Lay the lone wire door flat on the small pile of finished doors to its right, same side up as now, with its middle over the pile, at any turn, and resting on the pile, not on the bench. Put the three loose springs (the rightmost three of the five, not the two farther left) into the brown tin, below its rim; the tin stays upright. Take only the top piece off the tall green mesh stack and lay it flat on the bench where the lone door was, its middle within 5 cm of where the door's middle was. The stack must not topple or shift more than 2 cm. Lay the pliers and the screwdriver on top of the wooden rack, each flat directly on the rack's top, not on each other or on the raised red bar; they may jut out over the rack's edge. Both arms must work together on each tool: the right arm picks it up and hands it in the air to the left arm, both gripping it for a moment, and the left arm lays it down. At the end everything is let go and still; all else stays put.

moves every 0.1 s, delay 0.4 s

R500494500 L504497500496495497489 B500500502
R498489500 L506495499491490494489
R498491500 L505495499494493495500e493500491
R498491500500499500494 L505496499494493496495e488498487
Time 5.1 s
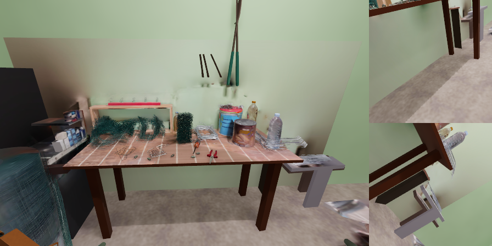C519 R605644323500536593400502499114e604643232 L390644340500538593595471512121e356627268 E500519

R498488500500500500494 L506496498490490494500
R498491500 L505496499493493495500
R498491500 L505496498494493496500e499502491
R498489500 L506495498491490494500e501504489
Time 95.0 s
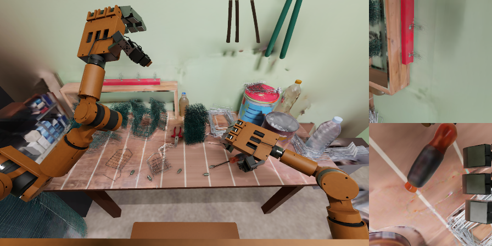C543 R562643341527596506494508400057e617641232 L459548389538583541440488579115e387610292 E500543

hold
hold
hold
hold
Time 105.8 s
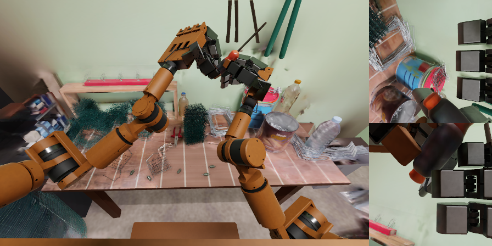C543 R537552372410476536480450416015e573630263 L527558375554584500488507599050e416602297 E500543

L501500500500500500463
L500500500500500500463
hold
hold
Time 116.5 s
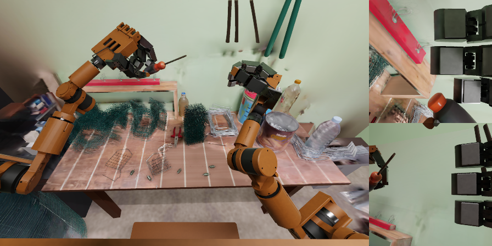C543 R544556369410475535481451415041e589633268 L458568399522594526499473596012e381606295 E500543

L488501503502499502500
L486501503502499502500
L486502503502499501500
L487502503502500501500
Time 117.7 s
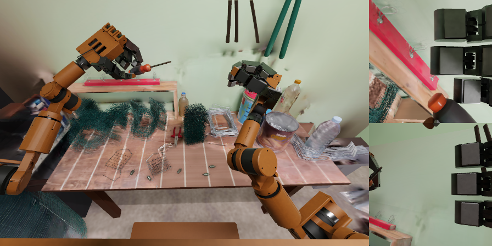C543 R544556369410475535481451415041e589633268 L442570403514593533499467594012e375605293 E500543

L487501503501498502500
L486501502502499502500
L488501502
L489501502501499501500
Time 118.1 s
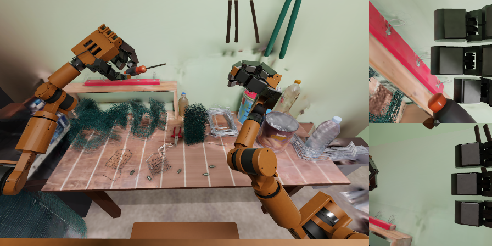C543 R544556369410475535481451415041e589633268 L436571404511593535499465594012e373604293 E500543

L487501502
L486501502501499501500
L487501503502498502500
L487502503502498502500
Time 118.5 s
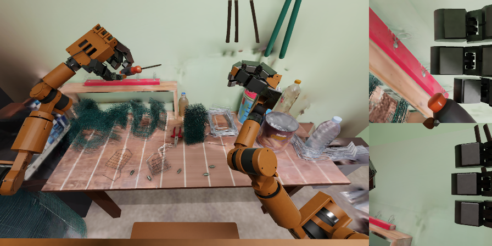C543 R544556369410475535481451415041e589633268 L430572405509592538498463593012e371604292 E500543

L486502502
L486501502501499501500
L488501502502499502500
L488501502
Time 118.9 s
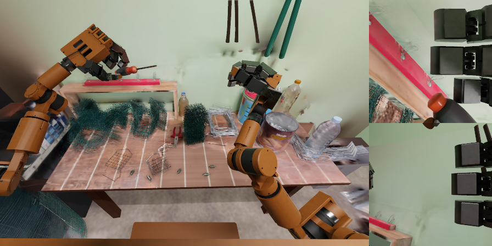C543 R544556369410475535481451415041e589633268 L425572406505592540496460592012e370604292 E500543

L487501502501499501500
L486501502501498501500
L486501502502498501500
L487502502
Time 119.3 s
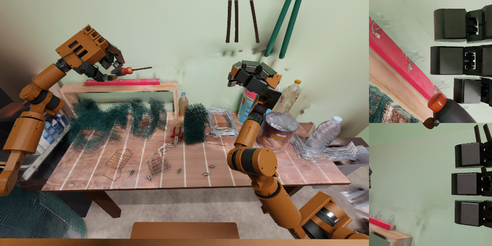C543 R544556369410475535481451415041e589633268 L419573407503591542496458591012e368603291 E500543

L487502502501499501500e492496498
L486501502501498502500e492496498
L489500502
L489501502501499501500
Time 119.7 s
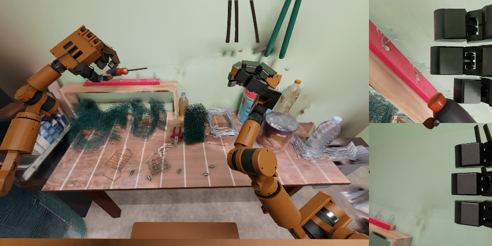C543 R544556369410475535481451415041e589633268 L414573408501590544494456590012e367603291 E500543

L487501502502499501500
L486501502502498501500
L487502501
L487502502501499501500
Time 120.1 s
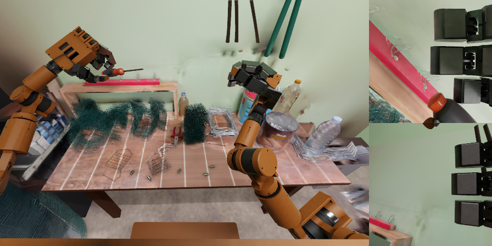C543 R544556369410475535481451415041e589633268 L408574409498589545493455589012e364602290 E500543

L486501502502498502500
L487501502
L488501502501499501500
L488501501501498501500
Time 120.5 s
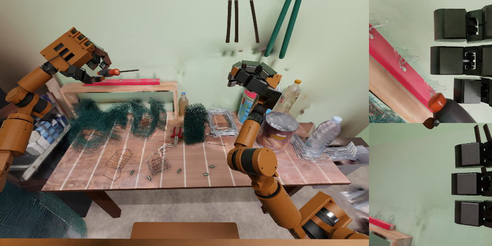C543 R544556369410475535481451415041e589633268 L402575410495588547492453588012e363602289 E500543

L487501501501498501500
L486502502501498501500
L486502502501498501500
L487501501502498501500
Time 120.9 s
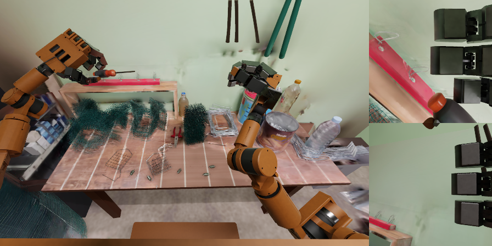C543 R544556369410475535481451415041e589633268 L396576411492587548491451587012e362601289 E500543

L487501501
L487501501501498501500
L489501501
L489501501501499500500
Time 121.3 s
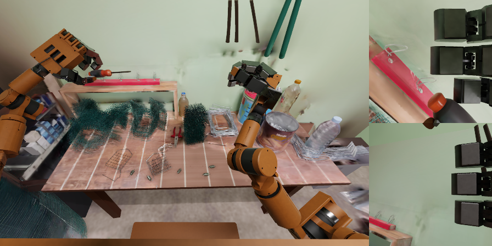C543 R544556369410475535481451415041e589633268 L390576412489586550489449585012e360601289 E500543

L487502502501498501500
L486502501501498501500
L487502501501498501500
L487501501502498501500
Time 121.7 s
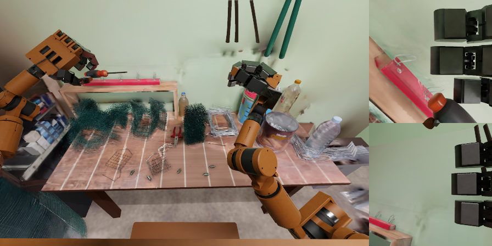C543 R544556369410475535481451415041e589633268 L385577412487585551488448584012e359601288 E500543

L487501501502498501500
L486502501
L486502501501498500500
L492500501
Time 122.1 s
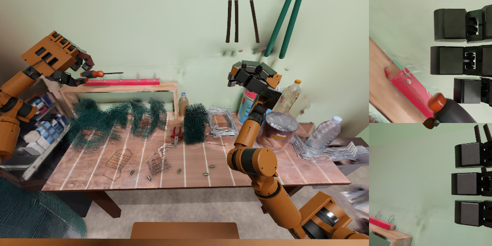C543 R544556369410475535481451415041e589633268 L379578413484584552486446583012e358600288 E500543

L493501501501499501500
L488502501501498501500
L486502500501497500500
L486501501
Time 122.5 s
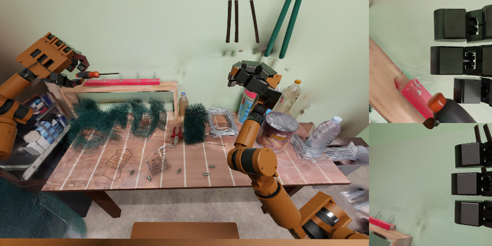C543 R544556369410475535481451415041e589633268 L374579413482583553484444582012e358600287 E500543

L487503501501498501500
L487502501501497501500
L487502500501498501500
L489501500
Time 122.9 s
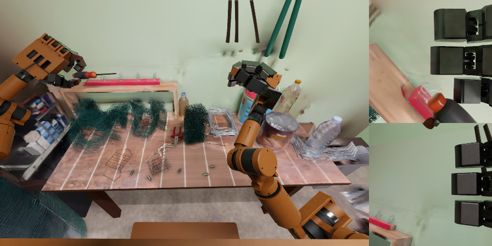C543 R544556369410475535481451415041e589633268 L369580414480582554482443580012e357600287 E500543

L489502500501498501500
L488502501501497501500
L487503500501498500500
L487503500501498500500
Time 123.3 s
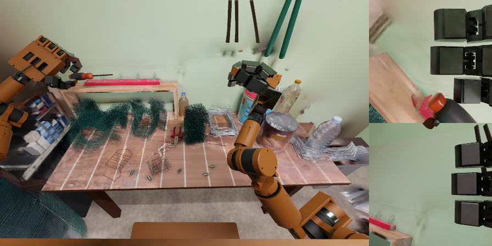C543 R544556369410475535481451415041e589633268 L364581414477581554480442579012e356599287 E500543

L487503500501497501500
L487503500
L487503500501498500500
L488501500501498500500
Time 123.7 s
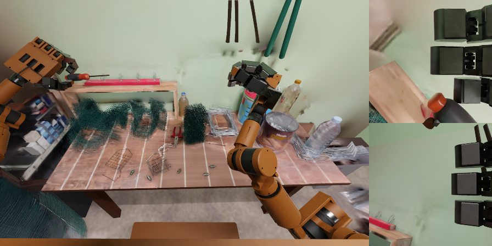C543 R544556369410475535481451415041e589633268 L357583414474580554478440577012e355599286 E500543

L490502500501498501500
L490503500500498501500
L491502500500498500500
L492503500
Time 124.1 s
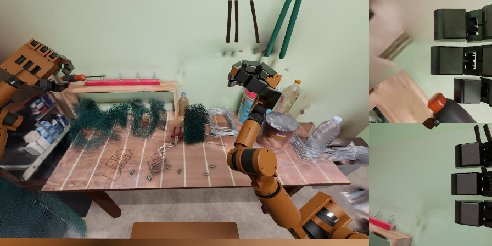C543 R544556369410475535481451415041e589633268 L352584414472579554476439576012e355599286 E500543

L493502500501498500500
L493501500
L494501499
L495502499500499501500
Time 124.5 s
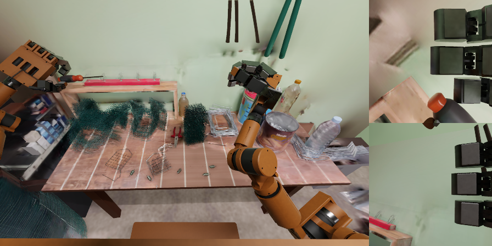C543 R544556369410475535481451415041e589633268 L348585414470578554474439575012e354598286 E500543

L495501500
L495501500
L496501500500499500500
L497500500
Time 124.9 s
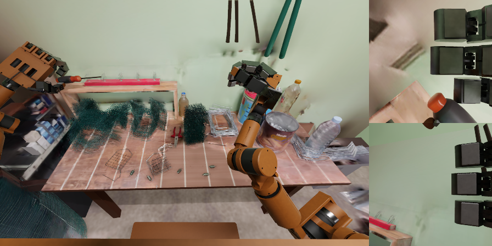C543 R544556369410475535481451415041e589633268 L345586414468578554473438574012e354598286 E500543

L498501500
L497500500
L497500500501499500500
L498500500
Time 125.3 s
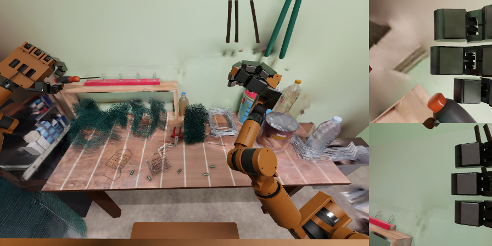C543 R544556369410475535481451415041e589633268 L343586414467578554473438573012e354598286 E500543

L498501500
L498500500
L498500500
L498500500500499500500
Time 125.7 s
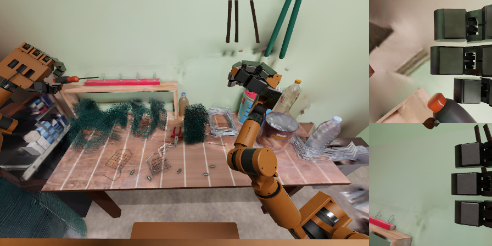C543 R544556369410475535481451415041e589633268 L342586414466577554472437573012e353598286 E500543

L497500500
L498501500
L498500500
L498500500
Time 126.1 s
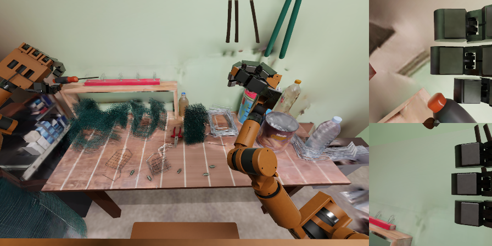C543 R544556369410475535481451415041e589633268 L341587414466577554471437572012e353598286 E500543

L498500500501499501500
hold
hold
hold
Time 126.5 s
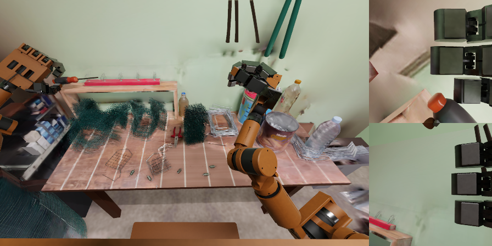C543 R544556369410475535481451415041e589633268 L340587414466577553471437572012e353598286 E500543

hold
L504503502499501501500
L507508504498502502500
L508509505498502502500
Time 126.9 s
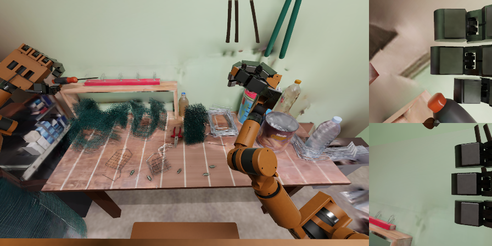C543 R544556369410475535481451415041e589633268 L339587414465577554471436572012e353598286 E500543

L509509505499502502500
L509509505499502503500
L509509506498502503500
L509508505499502502500
L505508505
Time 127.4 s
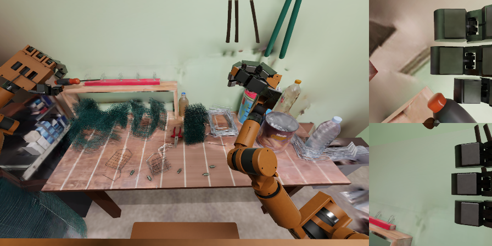C543 R544556369410475535481451415041e589633268 L341590415464577553474437573012e354596287 E500543

L502509505
L501504502500500500530
L501500500499500500530
L500498497499500500513
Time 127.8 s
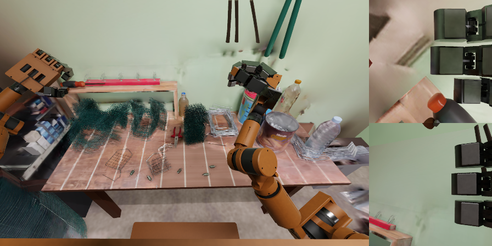C543 R544556369410475535481451415041e589633268 L345594418463576553478438575012e356594290 E500543

L500497494500500500506
L500495492500500500505
L500492491500500500505
L500492492
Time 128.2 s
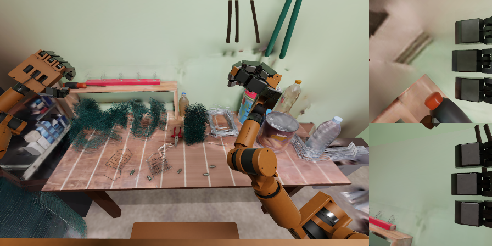C543 R544556369410475535481451415041e589633268 L346595419463577553478438575045e356593291 E500543

L499493492500499501519
L500491492500500501519
L500490491
L499489491
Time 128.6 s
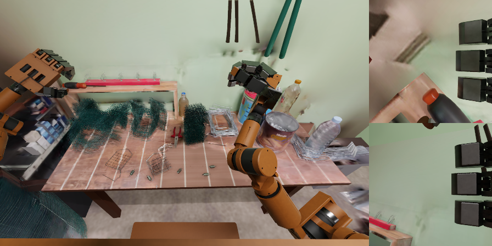C543 R544556369410475535481451415041e589633268 L346593415464577553479438575051e354597287 E500543

L499489492
L500490492
L500494494
L500498498
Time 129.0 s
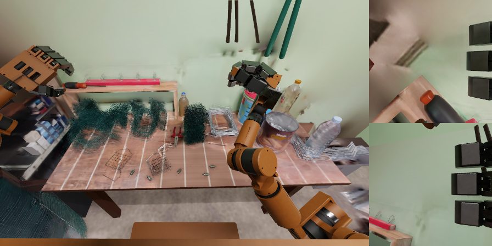C543 R544556369410475535481451415041e589633268 L346588412463576553479438575068e352600283 E500543

hold
hold
hold
R499501495501500496500e502503494
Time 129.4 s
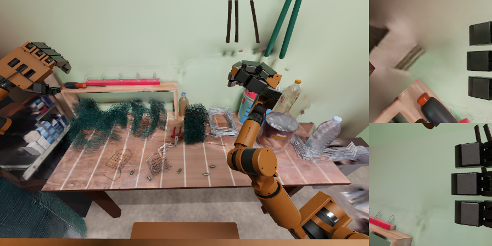C543 R544556369410475535481451415041e589633267 L346585409463576553479438575069e350601280 E500543

R496506482504500487500e509511477
R492513467506500477500e517518459
R487519459507500471500e521519450
R485523461506499472500e520514452
R489518474503500481500e514508467
R496508490500500493500e505502487
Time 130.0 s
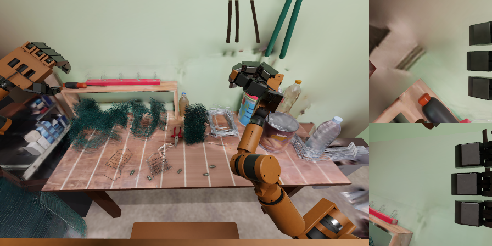C543 R543556365408482534477455414041e591635263 L346585409463576553479438575069e350601280 E500543

R499502498
hold
hold
hold
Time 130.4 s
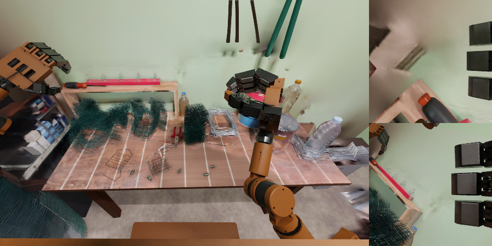C543 R537565350407515534463474411040e599642245 L346585409463576553479438575069e350601280 E500543

R499500500501500498500e502500500
R495502499501499495500e504500500
R490505499501498492500e506500499
R484509498502496488500e508500498
R480514496503495483500e511500496
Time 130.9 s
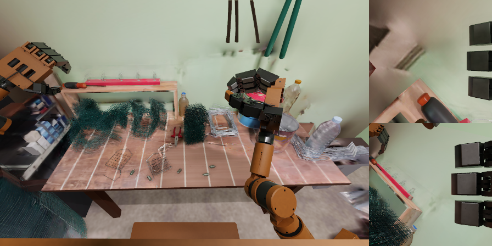C543 R537565349407515534463474411040e599642244 L346585409463576553479438575069e350601280 E500543

R478520495503495480500e513500496
R477528495503494478500e515500496
R477536494502493475500e516500495
R478544494501493473500e517499494
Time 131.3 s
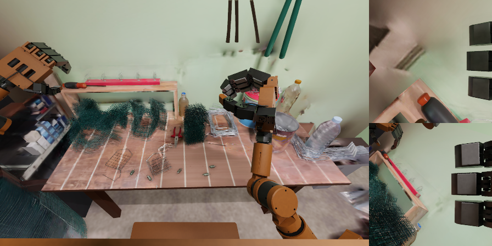C543 R532567348409528530464481408041e602642244 L346585409463576553479438575069e350601280 E500543

R481551492500492472500e517499494
R487557491500492471500e518498494
R493563490499492471500e518498494
R499566490498493471500e518497494
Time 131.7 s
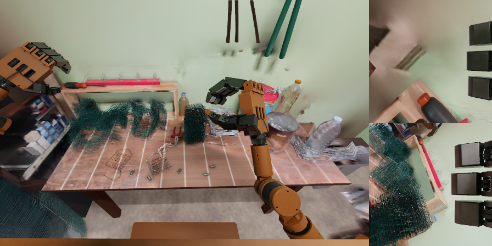C543 R522581346421557523469497405041e608642242 L346585409463576553479438575069e350601280 E500543

R506567489497493472500e517497494
R512565487496493475500e518496495
R518562489497495475500e516496495
R520555488496495478500e514497495
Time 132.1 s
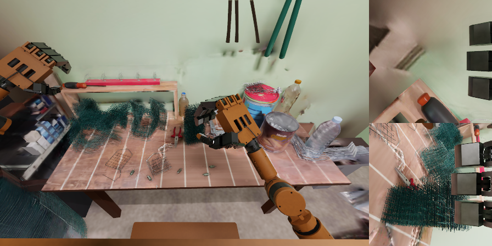C543 R517602342446582516480506402041e615641240 L346585409463576553479438575069e350601280 E500543

R522547490497495481500e511497496
R519538490497496485500e509497496
R515527492497498489500e507498498
R510516496498499493500e504499499
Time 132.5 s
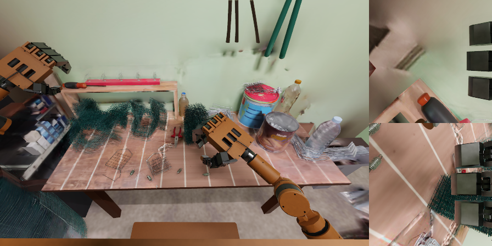C543 R522632337484598508494507400040e622640237 L346585409463576553479438575069e350601280 E500543

R504506499e501499500
hold
hold
hold
